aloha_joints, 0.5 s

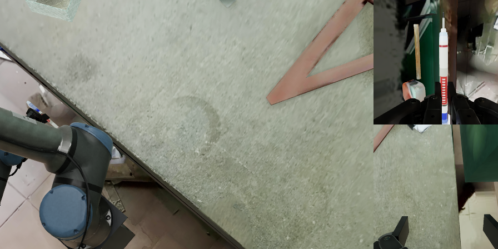R joints -73 -53 -113 -77 81 14, 371 -320 410, 47 -2 -88, -1 -100 2, 88. L joints 28 -137 -142 -16 52 -143, 139 613 -167, 69 0 -72, -72 0 -69, 10. Camera 85 -34 1262, 22 19 -96, 64 -77 0
[0.497, -2.399, -2.479, -0.274, 0.914, -2.504, 0.11, -1.276, -0.933, -1.965, -1.344, 1.412, 0.242, 1.00]

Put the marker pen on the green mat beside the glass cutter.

[0.237, -2.681, -2.384, 0.117, 0.811, -2.820, 0.00, -1.276, -0.933, -1.965, -1.344, 1.412, 0.242, 1.00]
